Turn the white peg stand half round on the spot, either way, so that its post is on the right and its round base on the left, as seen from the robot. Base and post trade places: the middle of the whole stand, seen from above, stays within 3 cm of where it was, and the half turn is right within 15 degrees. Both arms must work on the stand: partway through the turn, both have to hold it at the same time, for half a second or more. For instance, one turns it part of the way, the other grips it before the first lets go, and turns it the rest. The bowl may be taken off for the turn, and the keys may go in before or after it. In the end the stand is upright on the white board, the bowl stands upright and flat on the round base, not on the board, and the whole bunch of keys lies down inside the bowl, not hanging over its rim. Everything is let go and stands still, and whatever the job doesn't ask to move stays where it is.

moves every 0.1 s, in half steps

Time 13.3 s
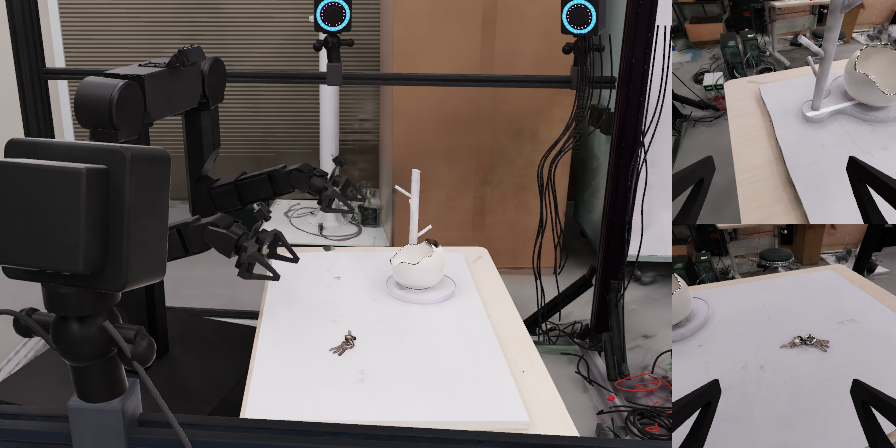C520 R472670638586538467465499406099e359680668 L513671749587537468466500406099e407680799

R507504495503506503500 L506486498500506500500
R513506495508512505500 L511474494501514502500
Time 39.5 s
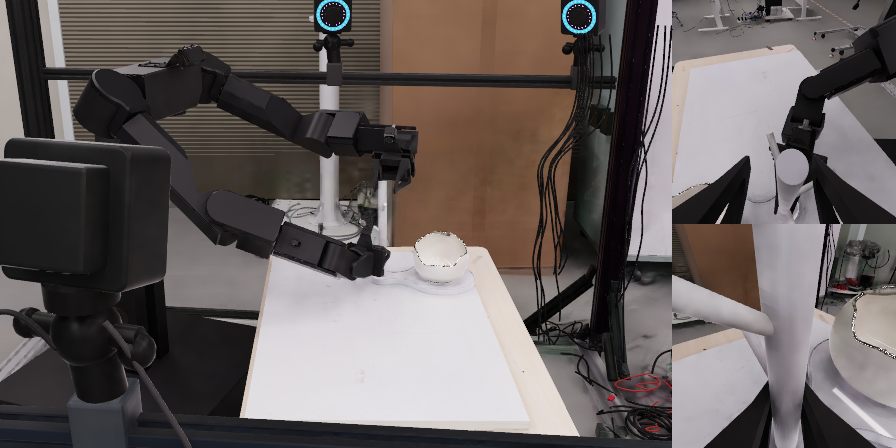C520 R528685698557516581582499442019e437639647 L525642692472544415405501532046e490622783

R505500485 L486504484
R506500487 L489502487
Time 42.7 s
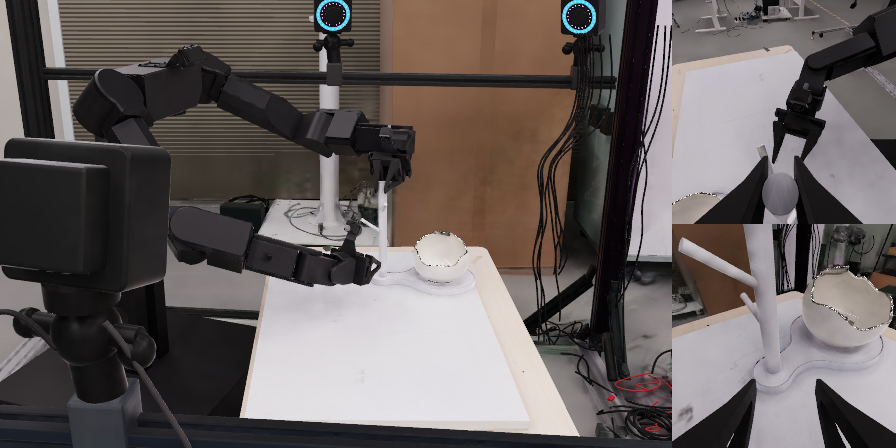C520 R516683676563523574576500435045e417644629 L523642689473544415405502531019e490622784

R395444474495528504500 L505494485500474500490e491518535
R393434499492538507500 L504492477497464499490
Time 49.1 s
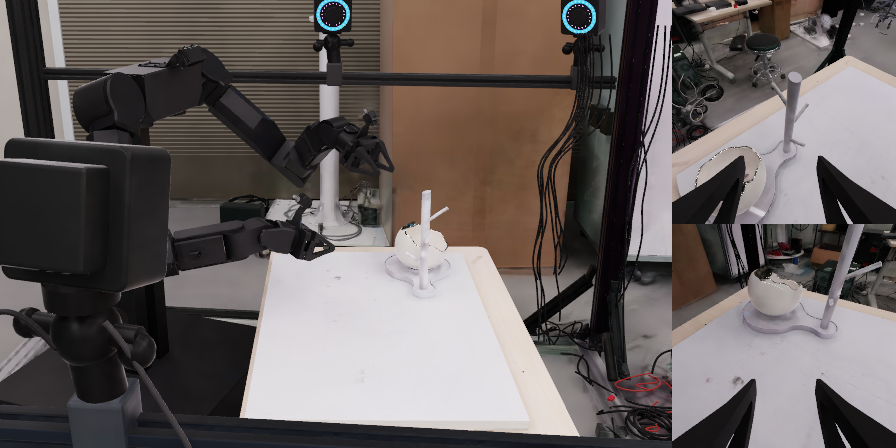C520 R493670673582534546549499413045e381658625 L527633699569544442436500423054e475646792

hold
hold
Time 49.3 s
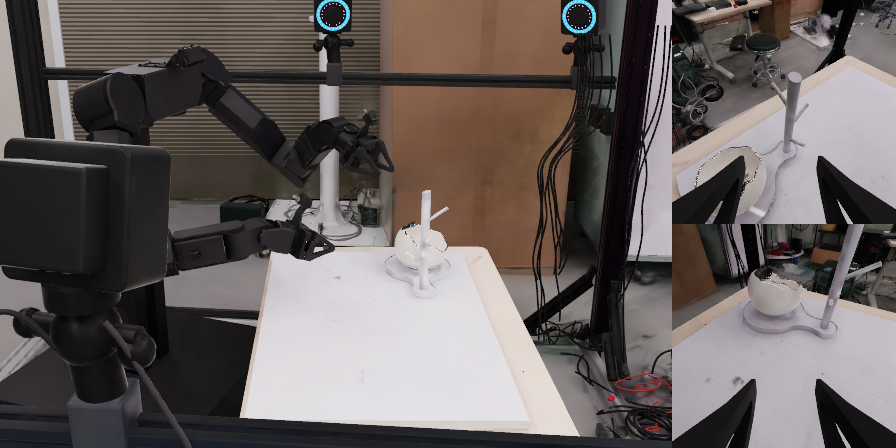C520 R493670673582534546549499413045e381658625 L527633699569544442436500423054e475646792

hold
hold
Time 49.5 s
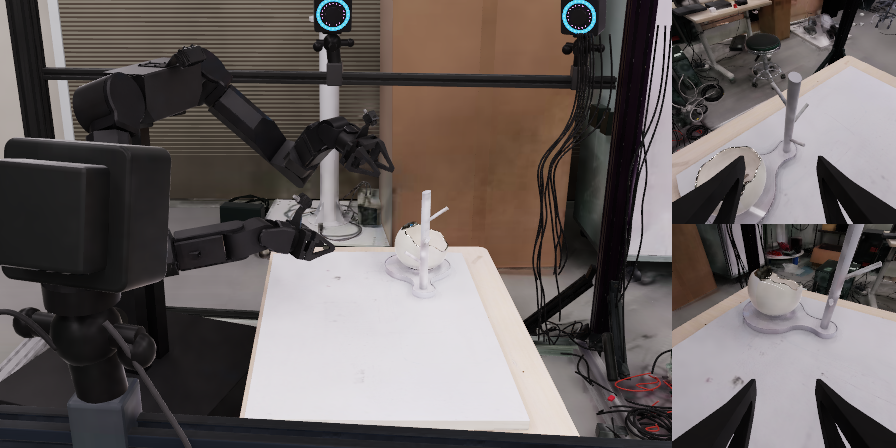C520 R493670673582534546549499413045e381658625 L527633699569544442436500423054e475646792

hold
hold
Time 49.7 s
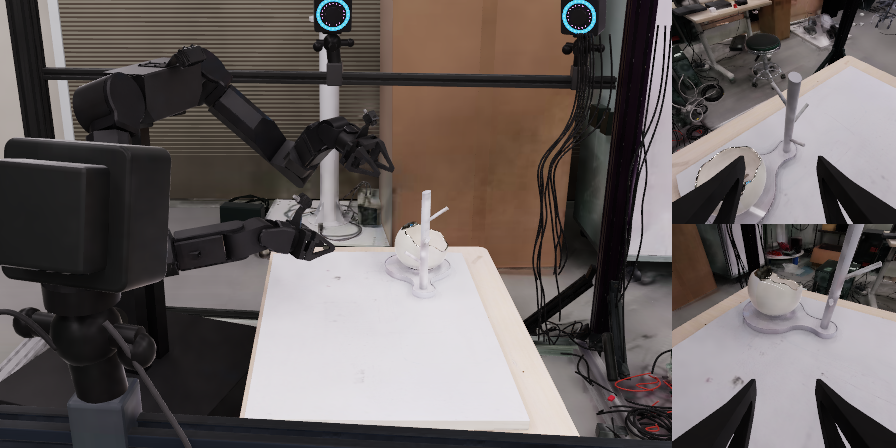C520 R493670673582534546549499413045e381658625 L527633699569544442436500423054e475646792

hold
hold
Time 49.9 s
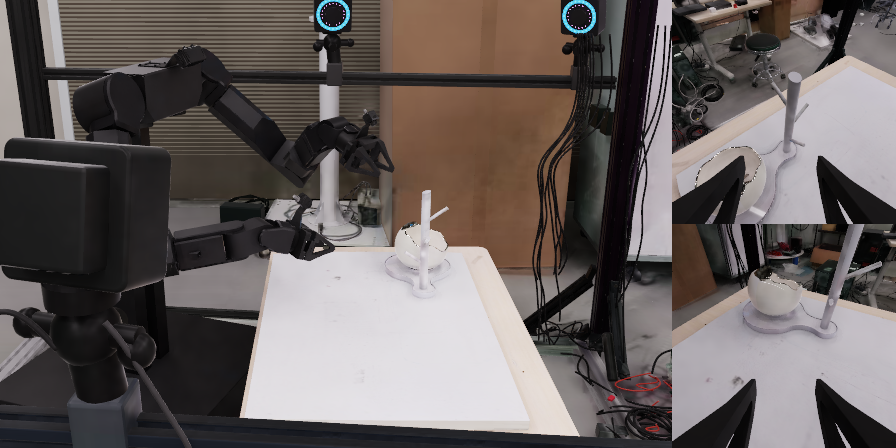C520 R493670673582534546549499413045e381658625 L527633699569544442436500423054e475646792

done
